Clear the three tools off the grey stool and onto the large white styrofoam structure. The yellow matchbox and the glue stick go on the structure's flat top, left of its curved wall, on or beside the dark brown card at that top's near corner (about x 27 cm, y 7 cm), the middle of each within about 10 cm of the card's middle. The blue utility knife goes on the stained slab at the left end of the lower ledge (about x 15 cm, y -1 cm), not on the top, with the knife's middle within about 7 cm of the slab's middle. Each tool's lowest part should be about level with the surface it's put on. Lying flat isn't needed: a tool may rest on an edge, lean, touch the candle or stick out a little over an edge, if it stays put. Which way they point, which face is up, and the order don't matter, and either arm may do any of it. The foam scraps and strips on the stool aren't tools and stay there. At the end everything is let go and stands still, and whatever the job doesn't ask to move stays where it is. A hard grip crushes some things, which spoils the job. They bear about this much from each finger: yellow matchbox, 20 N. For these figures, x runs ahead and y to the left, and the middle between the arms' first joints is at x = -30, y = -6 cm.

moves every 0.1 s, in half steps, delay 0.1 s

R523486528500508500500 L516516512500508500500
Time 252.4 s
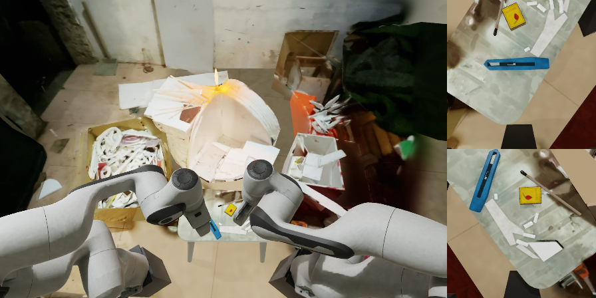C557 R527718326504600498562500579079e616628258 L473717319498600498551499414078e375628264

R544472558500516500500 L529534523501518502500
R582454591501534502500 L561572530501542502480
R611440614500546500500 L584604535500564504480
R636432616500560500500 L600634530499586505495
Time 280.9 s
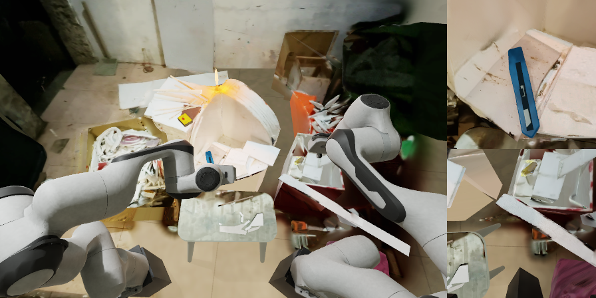C557 R599686361500600500599500490078e610632242 L488718360496587550599499510072e400622280

L576594472525420511500
L597614465527406515500
L621632461526404517500
L635644462524404518500
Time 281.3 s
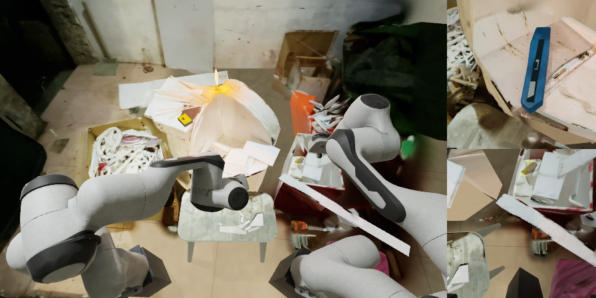C557 R599686361500600500599500490078e610632242 L496730352473582551588500547072e418624287

L642648467520406519500
L644650473515408519500
L635644490512416516500
L626636502509426516500
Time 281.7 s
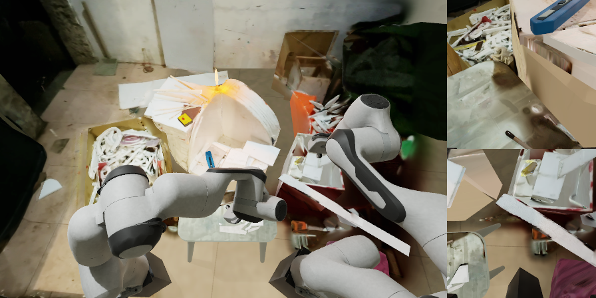C557 R599686361500600500599500490078e610632242 L516753343444575536555501583072e451642300

L601624527507438512500
L580614544505446509500
L556594553504458507500
L536574555504466507500
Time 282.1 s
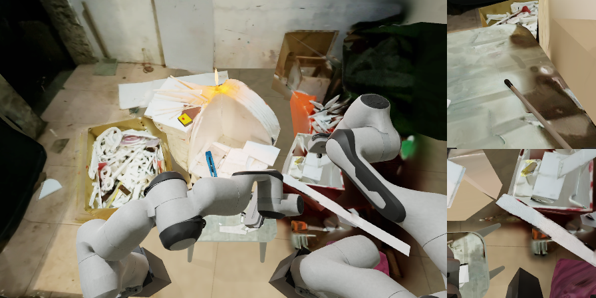C557 R599686361500600500599500490078e610632242 L527770346435573523534501594072e467661306

L525544539505476504500
L517518522505484504500
L513500511502488503500
L508490507502492503500
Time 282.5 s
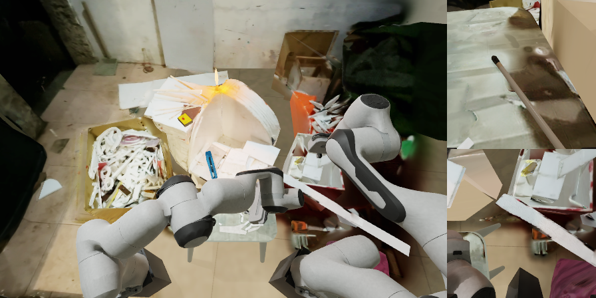C557 R599686361500600500599500490078e610632242 L529778351432572517526501597072e472672309

L505490504502492503500
L502492503502492503500
L501498502502494503500
hold
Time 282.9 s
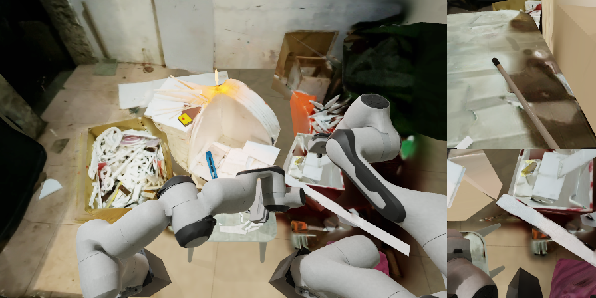C557 R599686361500600500599500490078e610632242 L530777352431571516523500597072e473673309

L502504499
hold
hold
hold
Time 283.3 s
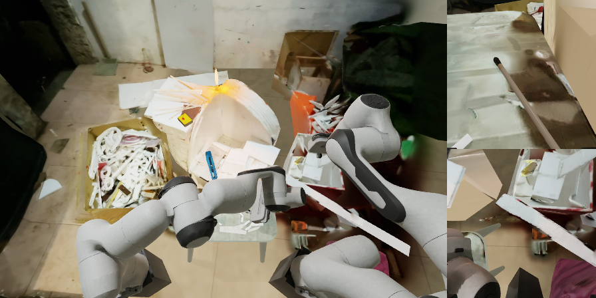C557 R599686361500600500599500490078e610632242 L530778352430570516522500598072e473675310

hold
L498498501
L497498502
hold
hold
